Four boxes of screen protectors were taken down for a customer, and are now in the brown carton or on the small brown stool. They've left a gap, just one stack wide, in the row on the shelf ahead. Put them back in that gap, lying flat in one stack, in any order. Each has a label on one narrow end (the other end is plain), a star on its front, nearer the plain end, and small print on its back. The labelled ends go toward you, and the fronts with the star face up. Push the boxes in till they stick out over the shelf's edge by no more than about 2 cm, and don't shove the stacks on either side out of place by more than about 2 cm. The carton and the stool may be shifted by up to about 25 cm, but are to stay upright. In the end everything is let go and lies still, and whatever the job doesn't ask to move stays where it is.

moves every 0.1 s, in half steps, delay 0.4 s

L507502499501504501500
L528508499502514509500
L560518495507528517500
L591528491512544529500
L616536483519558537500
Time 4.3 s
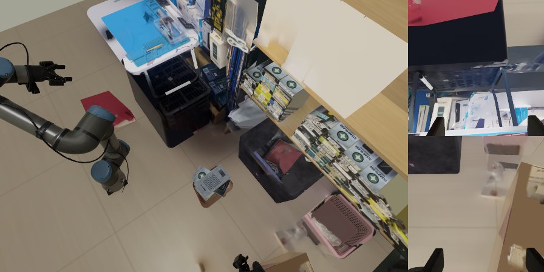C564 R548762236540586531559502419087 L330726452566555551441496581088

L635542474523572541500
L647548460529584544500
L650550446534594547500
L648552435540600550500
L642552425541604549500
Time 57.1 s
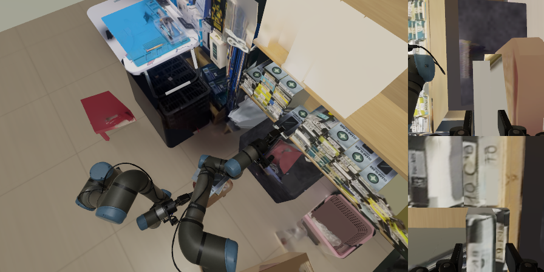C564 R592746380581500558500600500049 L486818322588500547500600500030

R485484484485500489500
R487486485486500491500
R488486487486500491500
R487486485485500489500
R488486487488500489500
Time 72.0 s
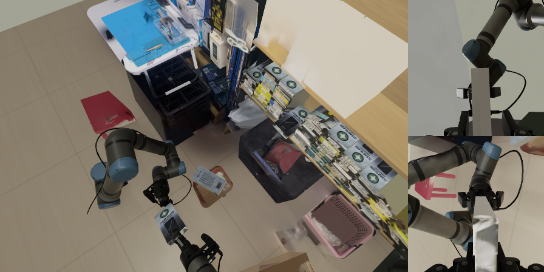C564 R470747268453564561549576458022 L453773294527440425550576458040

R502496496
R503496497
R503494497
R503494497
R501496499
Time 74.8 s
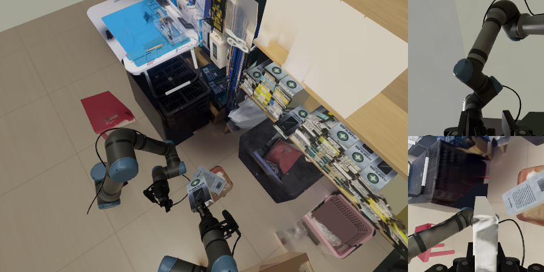C564 R501740302486561578544574450022 L453773294527440425550576458040

R618472617531548499490
R614474604534548502490
R608478594537546505490
R602482578541544507490
R593488565539542508490
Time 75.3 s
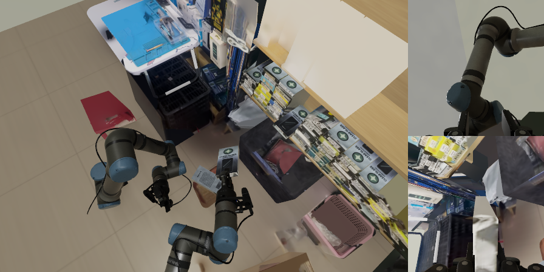C564 R526734329516545588531582452022 L453773294527440425550576458040

R583494552539538508490
R574500538538534509490
R565506528535530509490
R553510517532526509490
R543512512529522509490
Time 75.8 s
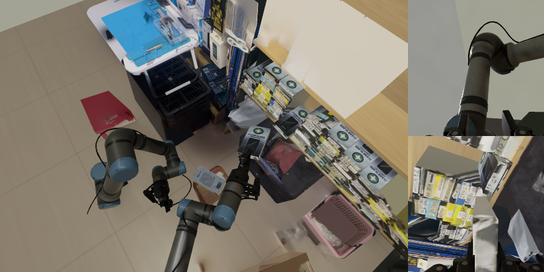C564 R550730347546521586513595470022 L453773294527440425550576458040

R534512508524518508490
R524508506517514507490
R513504502511508503490
R503502500506502500490
hold
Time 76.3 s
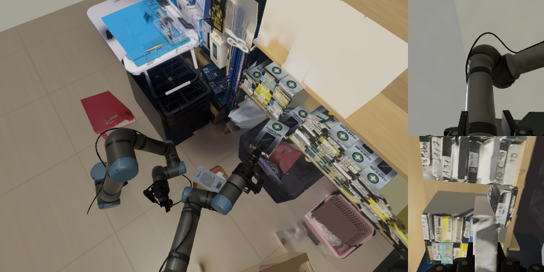C564 R564731352564503576502600495022 L453773294527440425550576458040

hold
hold
hold
R505504503 L504508507500496503500
R510506505 L508514515498490507500
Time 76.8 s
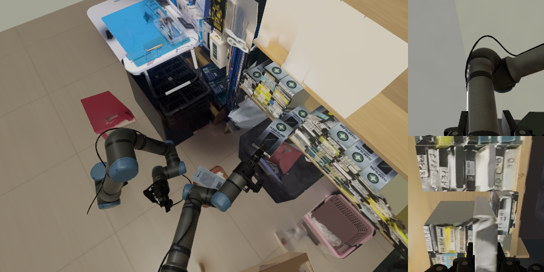C564 R565732353567500575500600500022 L453773294527440425550576458040

R514510509 L513520523498484513500
R512510511503500500490 L515520526496484514500
R515506514503502500490 L514520528498484513500
R516502515 L514522528498484513500
R516500512500504500490 L514520528498482513500
R515502511500506500490 L517522528496484514500
R511502509500508500490 L514520528496484514500
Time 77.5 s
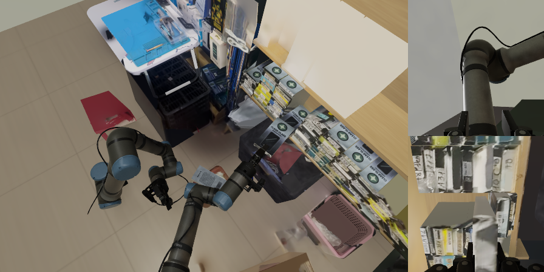C564 R567734354567499574500600500022 L455776298537441428549578461040

R505500512500510500490 L515522529496484514500
R501502516500512500490 L514520528498482513500
R496502520500516500490 L515522529498484513500
R494502524500516500490 L514520528498484513500
R493500525497516500490 L515522529496484514500
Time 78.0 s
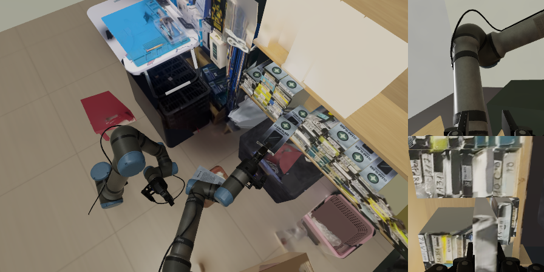C564 R571734356570499571500600501022 L458781303551444435545582465040

R500502527497512500490 L514522528498482513500
R504504529500512500490 L514522531495482512500
R511506530500508500490 L514522528497484511500
R512504532500508500490 L514522528496484514500
R517504528 L514522528498484513500
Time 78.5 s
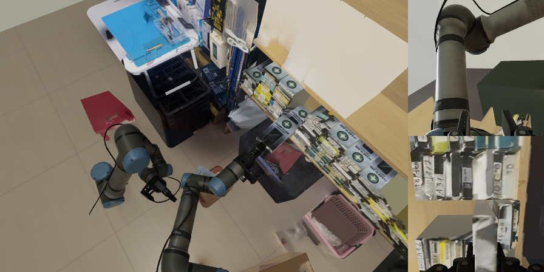C564 R570734360578499563501600501022 L461785309564449443541586469040

R521506524 L512520529496484514500
R524508521 L515522529498484513500
R527508521 L512520529498484513500
R526508520 L514522528498484513500
R526508520 L512520529497484511500
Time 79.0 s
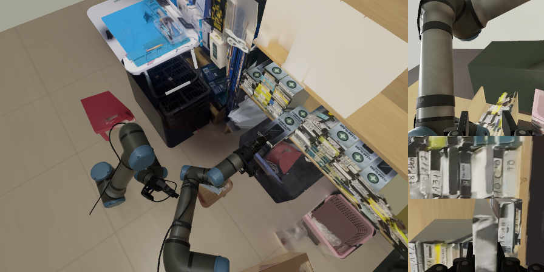C564 R573734367582499558501600501022 L463790315576455453536589473040

R526508520 L514522528498484513500
R527508519 L511522528499486511500
R527508519 L513522526499488511500
R526508520 L513520526499488511500
R526508520 L514520528501488510500
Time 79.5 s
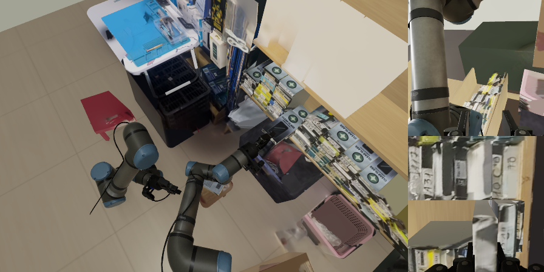C564 R579736371582499558501600501022 L466794321585461464531592475040

R526508520 L511520528501490510500
R527506519 L512520529502492509500
R526504520 L512520529501492510500
R526504520 L512520529502492509500
R526504520 L511522528502492509500
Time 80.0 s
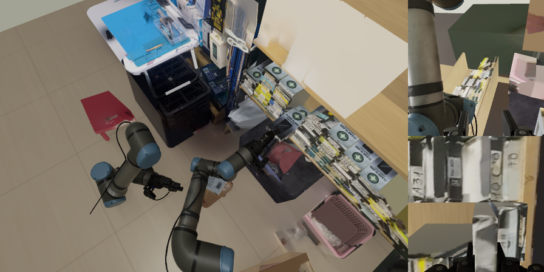C564 R585737375582499558501600501022 L469799326590468471526594478040

R527502519 L512520529505494509500
R527502519 L512520529505494509500
R527502519 L512520529505496509500
R526504520 L511520528505496506500
R520502517 L512520529504496507500
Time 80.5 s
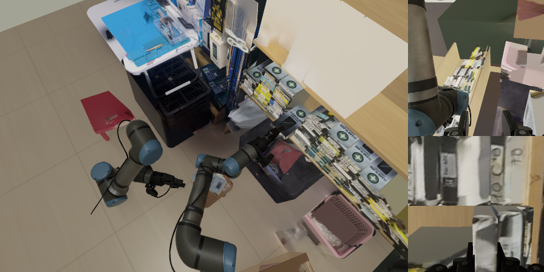C564 R590738379582499558501600501022 L471802331593474475522596481040

R515502511 L512520529505496506500
R507504505500500500519 L512520529505496509500
R501506501500500500519 L511520528507496507500
R497508500500500500519 L512520529504496507500
R497512500500500500514 L511518528505496506500
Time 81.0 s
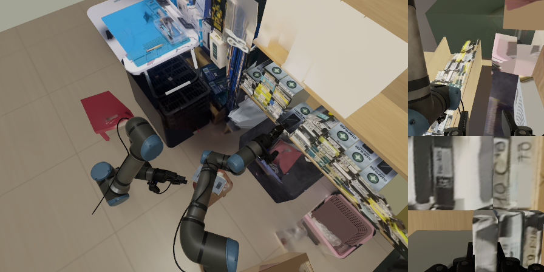C564 R595737383582499558501600501022 L474806337595480477517598486040

R493508498 L512520529504496507500
R489504497 L512520529505494509500
R483502493 L512518529504494507500
R481496488 L511518530507496507500
R478496487 L510518529505496506500
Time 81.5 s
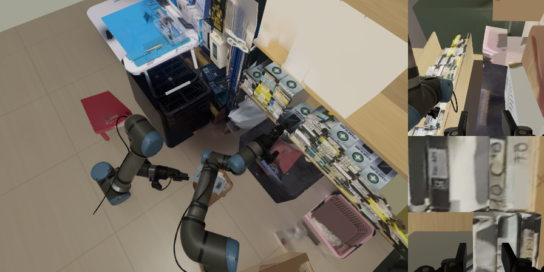C564 R596739382582499558501600501041 L477811343597487479511599491040

R477496486 L510520529507496507500
R478498487 L511518528505496506500
R478498487 L514520531505496509500
R480492486508500506515 L513518526504496507500
R480484483515500511515 L510516523505496506500
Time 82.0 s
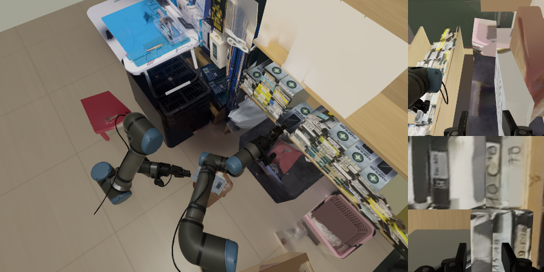C564 R592739380582499558501600501041 L479815348598493481506600495040

R485484484515500511515 L506512519
R487486485514500509500 L505512514
R488488487514498509500 L505512509
R485484486515498511500 L505512509500498503500
R487486488514498509500 L504510507
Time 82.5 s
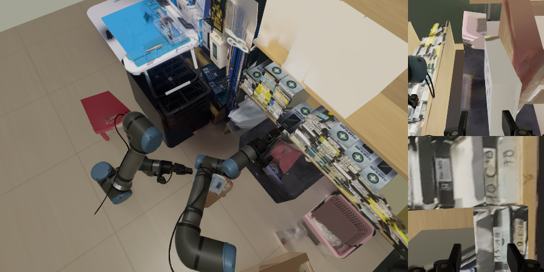C564 R589738377582499558497600506055 L481818353599498483502600499040

R491490492508500506500 L504508504
R491492492508500506500 L503506500
R491492492508500506500 L503508500
R489490491509500508500 L501508501
R491492492508500506500 L501508501
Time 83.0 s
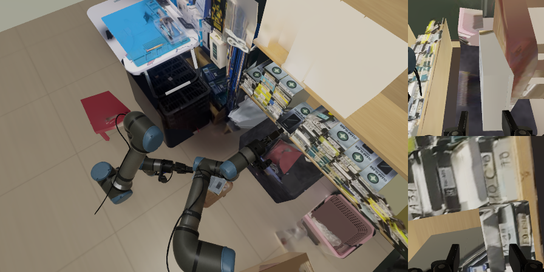C564 R586735374581499558489598517057 L482820355599500484500600500040

R492492494507500505500 L503506500
R492494494507500505500 L503506500
R495492494507500505500 L503504500
R493494495507500505500 L501506501
R495494497 L501506501
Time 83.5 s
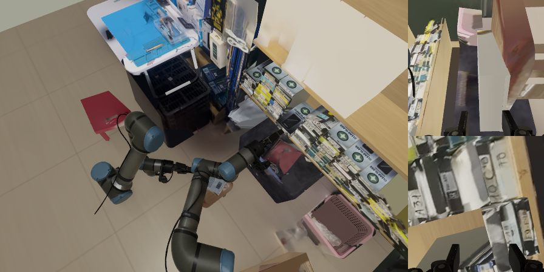C564 R585734372582499558485596522057 L483821355599500484500600500040

R493496495504500502500 L500506500
R493494495504498502500 L500504500
R495496497505498503500 L501504499
R495494497 L503504500
R496496496504500504500 L503506500
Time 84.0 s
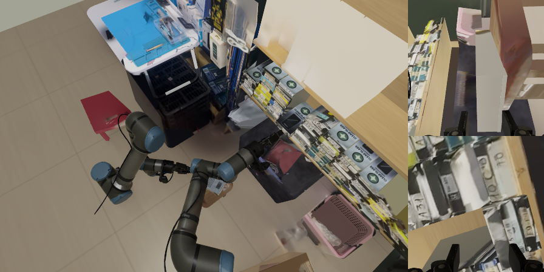C564 R584733371582499558483595526057 L483822355599500484500600499040

R496496496 L501506501
R495496497504500504500 L500506500
R495496497 L500504500
R495494497504500502500 L500504500
R496496498504500502500 L503504500
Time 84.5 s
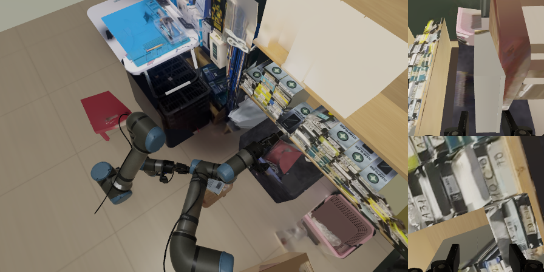C564 R583732370581499558480593529057 L484823355599500484500600499040

R495494497505500503500 L503504500
R496496498 L503504500
R496498498
hold
hold
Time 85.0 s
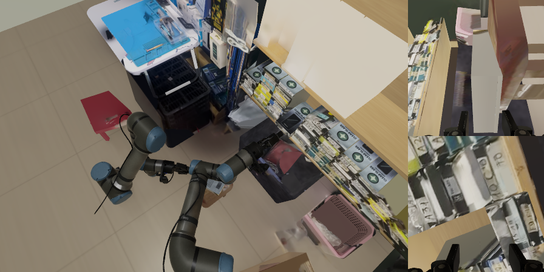C564 R582731369582499558478592532057 L484824355599500484500600500040

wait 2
R497498503
R491498508497494503500
R481500517495486507500
R467502524491476511500
R457508527489470515500
R445516525488466519500
R429524520486462526500
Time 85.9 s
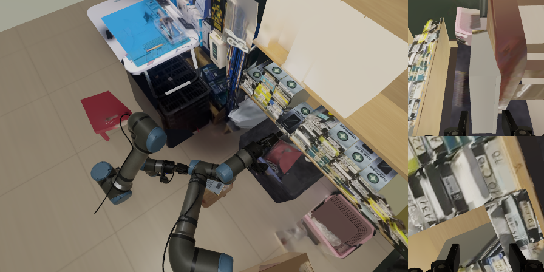C564 R581731370580500559476592531057 L484824355599500484500600499040

R414534512481458533500
R400542498479456540500
R385552482477456547500
R372558461477458553500
R360560442474458558500
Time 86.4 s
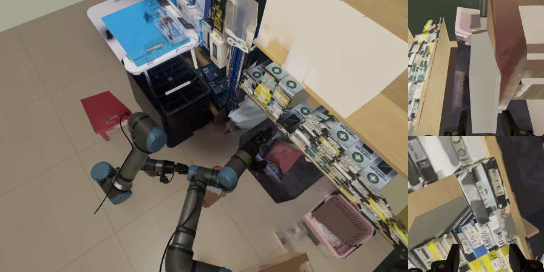C564 R568734375562517577457589514057 L484824355599500484500600499040

R353558425472462562500
R348552408469466565500
R346542393469470565500
R348530381469472568500
R356518377471476566500
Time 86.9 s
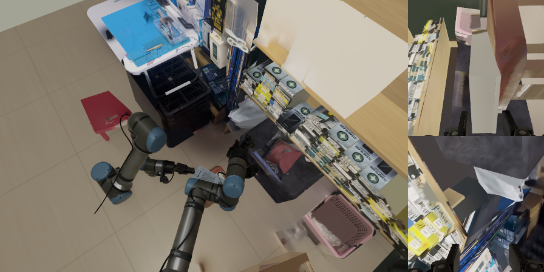C564 R537748367514552584424561476057 L484824355599500484500600499040

R366508376469482565500
R379498382471486558500
R394490393471488552500
R412486407476490545500
R431484425481494539500
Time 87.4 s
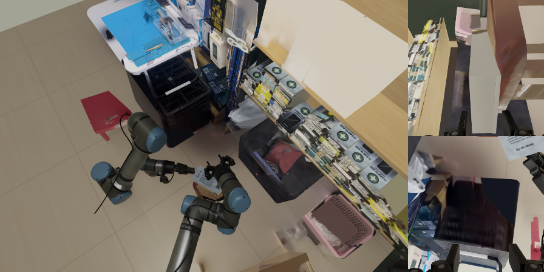C564 R503754341467565568414508450057 L484824355599500484500600499040

R452486443486496529500
R472490466491498516500
R488498484495498507500
R497500497
hold
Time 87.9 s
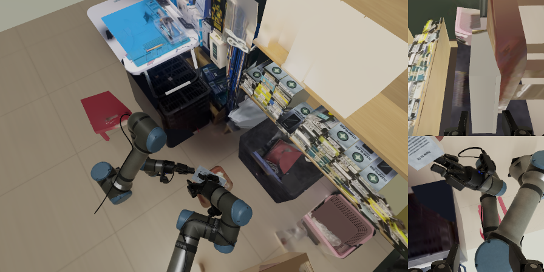C564 R485751323442561554421473446057 L484824355599500484500600499040

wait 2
L511500498501500501505
L521500497501500501505
L533498495501500499505
L531498496
L530498495
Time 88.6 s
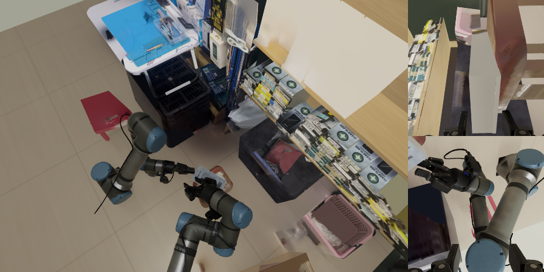C564 R482751319438559552423467446057 L484824355599500484500600499040

L529498496
L524496494
L520496496
L509498498
L504498502
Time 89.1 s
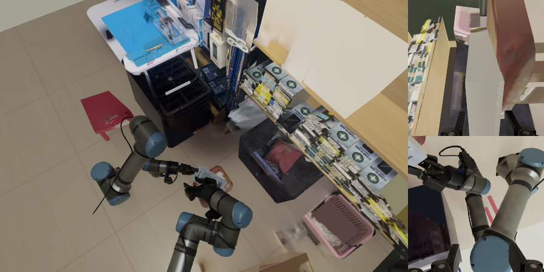C564 R482751320438559552423467446057 L491824354599500484500600500045

L501498501500500500460
L501498501500500500460
L500496503500500500460
L499496501500500500468
L499478501500500500468
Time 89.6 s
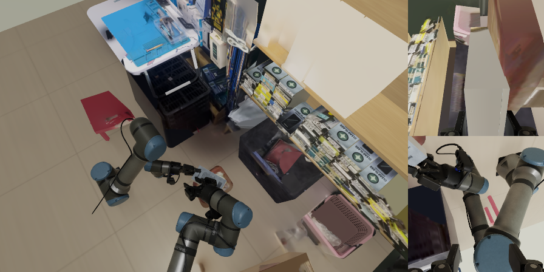C564 R482751320438559552423467446057 L494824353599500484500600500044

L499462501500498500468
L492440500505498493490
L485432498506496486490
L469430493514496474490
L459436493518492466490
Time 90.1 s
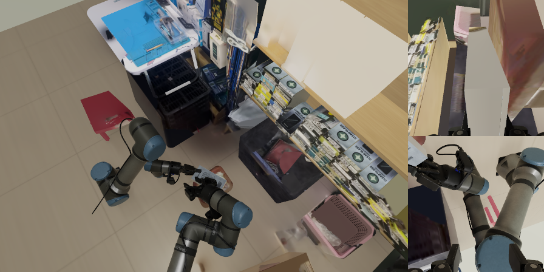C564 R482751320438559552423467446057 L494822353599500484500600500032

L452444492522492462490
L452448492519492461490
L452446492519492461490
L452448492519492461490
L452448492521490460490
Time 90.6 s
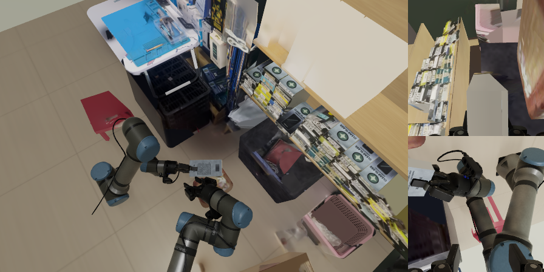C564 R482751320438559552423467446057 L487807352598482488519597511031

L452448492521492460490
L452448492521492460490
L451448487519492461490
L451446490521490460490
L450444489521492460490
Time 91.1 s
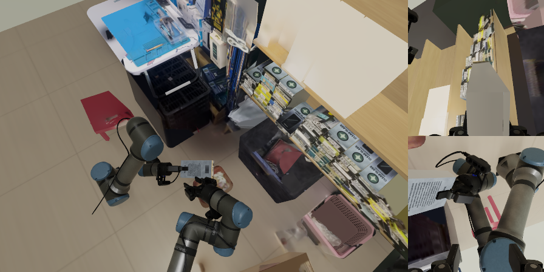C564 R482751320438559552423467446057 L477796350590457488544586526031

L450446489521492460490
L450446489521492460490
L452448492519492461490
L454450487519494464490
L462460491514494471490
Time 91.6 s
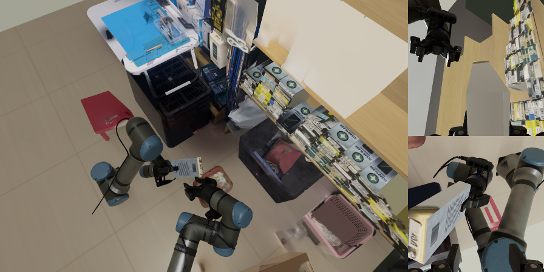C564 R482751320438559552423467446057 L466784347574434485565563542031

L471470494513494478490
L485484498508496488490
L493492498503498495490
hold
hold
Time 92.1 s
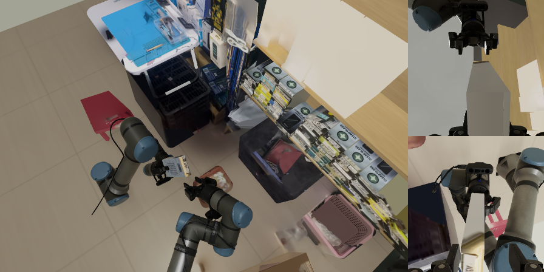C564 R482751320438559552423467446057 L456773345554419478577536553031

hold
hold
L505502493505504503490
L506504489508506506490
L505504490508504506490
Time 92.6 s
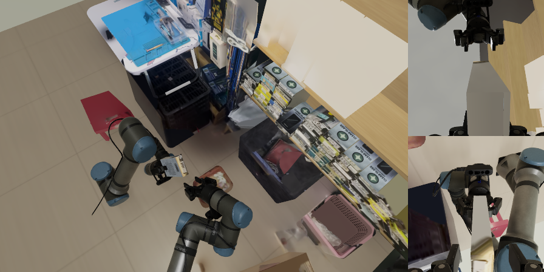C564 R482751320438559552423467446057 L455772345552418477577533555031

L503502492507502505490
L505502490508502503490
L506502489510504505490
L506504492508504506490
L506502495507502505490
L504502496507502505490
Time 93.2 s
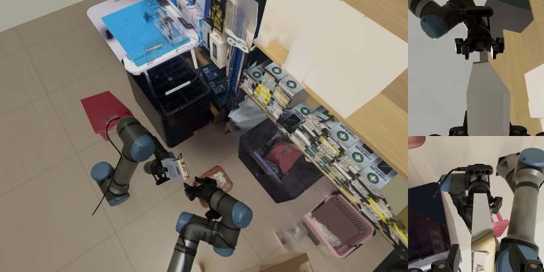C564 R482751320438559552423467446057 L456773342554421471577534554031

L504502496505502503490
L503502495505502503490
L503502495505502503490
L502500496505502503490
L503502497
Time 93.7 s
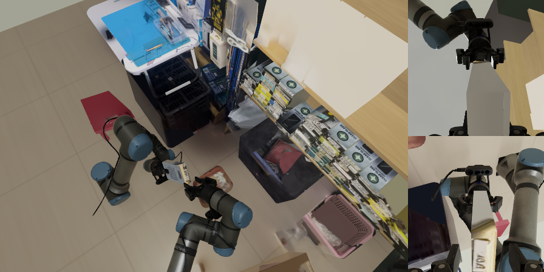C564 R482751320438559552423467446057 L457773340556425466578533554031

L503502497504500502490
L503502497505500503490
L503500497
L503500497503502503490
L503502497
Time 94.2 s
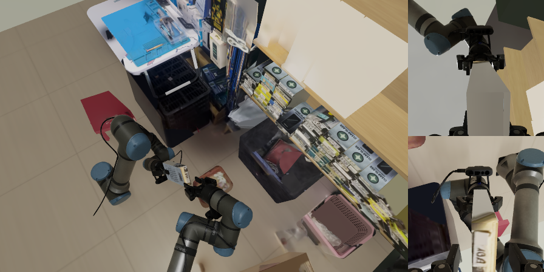C564 R482751320438559552423467446057 L458774339557427462578533553031

L503502495504502502490
L502502496505502503490
L503502495505502503490
hold
hold
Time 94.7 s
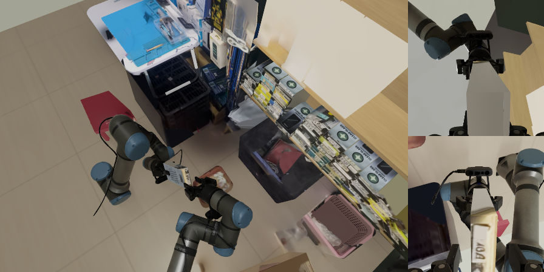C564 R482751320438559552423467446057 L459774338558430460578534553031

hold
hold
hold
R493508504497500500500
R487514509495498497500
